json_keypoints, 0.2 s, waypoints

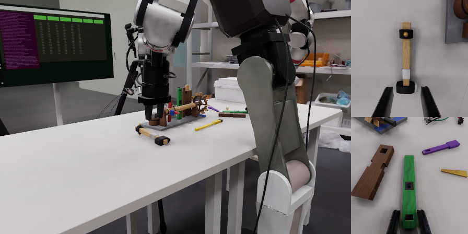R 172 -382 16, 48 52 -70, 73 -68 0, 22. L 155 236 92, 9 1 -100, 2 -100 -1, 39. Camera -592 821 316, 72 -66 -24, -68 -74 0
{"right": {"points": [114.6, -444.7, 100.6, 157.0, -367.6, 16.4, 187.7, -396.0, 16.2]}, "left": {"points": [144.6, 234.8, 211.5, 155.7, 206.9, 91.6, 154.3, 266.0, 92.3]}}

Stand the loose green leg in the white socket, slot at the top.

{"right": {"points": [116.8, -443.2, 100.9, 163.8, -370.3, 16.6, 185.5, -390.5, 16.5]}, "left": {"points": [144.4, 235.0, 211.5, 155.6, 206.5, 91.6, 154.2, 266.7, 92.3]}}
